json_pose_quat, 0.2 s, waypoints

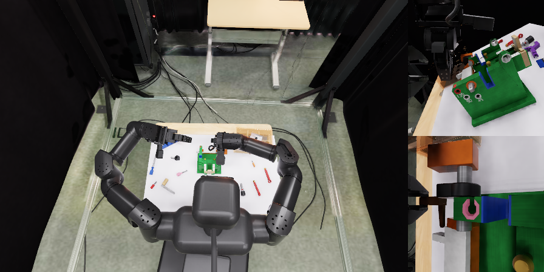R 530 -51 91, 47 -1 -88, 1 100 0, 9. L 482 128 185, 5 -89 -45, 44 43 -79, 15. Camera -88 36 1337, 46 1 -89, 3 -100 1
{"right": {"position": [0.530, -0.051, 0.091], "rotation": [0.242, 0.003, 0.970, -0.002], "gripper": 0.009}, "left": {"position": [0.482, 0.128, 0.185], "rotation": [0.139, 0.181, 0.834, -0.503], "gripper": 0.015}}

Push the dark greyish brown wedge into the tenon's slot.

{"right": {"position": [0.529, -0.052, 0.091], "rotation": [0.243, 0.004, 0.970, -0.005], "gripper": 0.000}, "left": {"gripper": 0.014}}
